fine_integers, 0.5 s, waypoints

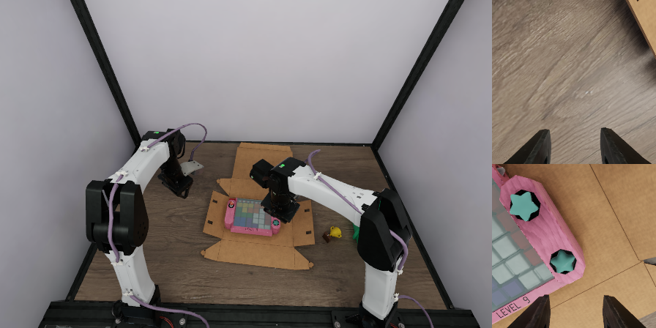R 281 -65 108, 10 -9 -99, -58 -81 2, 31. L 356 269 125, 3 -6 -100, -62 -78 2, 30. Camera -130 48 804, 68 0 -73, 2 -100 1
28135,-6527,10755,29331,-9385,1923,3143,35615,26856,12494,29263,-10185,751,2979

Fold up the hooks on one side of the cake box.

16299,-18962,10373,35139,-3630,1190,3246,22170,21872,11188,27868,-1348,1224,3030
